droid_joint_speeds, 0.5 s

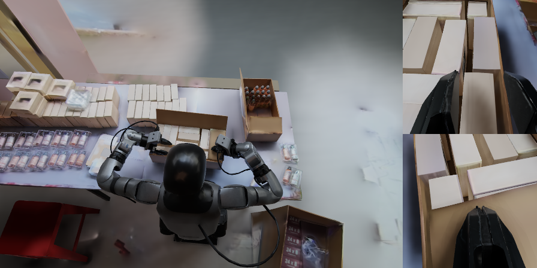R joints -24 -56 15 -25 34 38 48, 256 -75 108, 24 77 -59, 96 -28 1, 0. L joints -26 75 -24 -1 -44 0 -72, 236 124 122, -1 -89 -46, -100 1 1, 40. Camera -167 -37 1058, 46 2 -89, 7 -100 1

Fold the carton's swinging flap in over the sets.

[0.59, -0.19, -0.84, -0.29, 0.43, 0.15, -0.10, 1.00, 1.06, 0.12, 0.67, 0.66, -0.69, -0.70, -0.25, 0.30]
